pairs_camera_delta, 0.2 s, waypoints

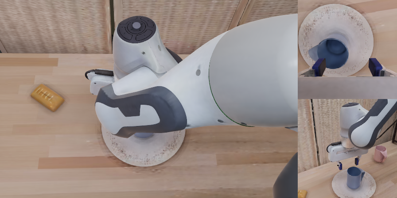R -43 11 806, -7 44 89, -99 -12 -2, 79. Camera 898, 7 -44 -89

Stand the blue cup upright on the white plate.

done
